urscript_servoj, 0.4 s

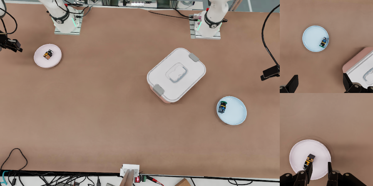R joints -4 -22 -26 -153 -5 127 -23, 327 -692 187, -4 13 -99, -5 -99 -13, 34. L joints 13 6 -7 -89 -2 91 1, 572 575 425, -5 -4 -100, 8 -100 4, 89. Camera 860 33 1052, -31 0 -95, -3 100 1
servoj([-0.0741, -0.3926, -0.4483, -2.6626, -0.0913, 2.2138, -0.3968]) # right
rq_move(157) # right
servoj([0.2280, 0.1018, -0.1172, -1.5488, -0.0325, 1.5912, 0.0102]) # left
rq_move(0) # left

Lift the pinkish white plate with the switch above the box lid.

servoj([-0.0913, -0.3184, -0.6422, -2.8672, -0.0837, 2.5116, -0.6244]) # right
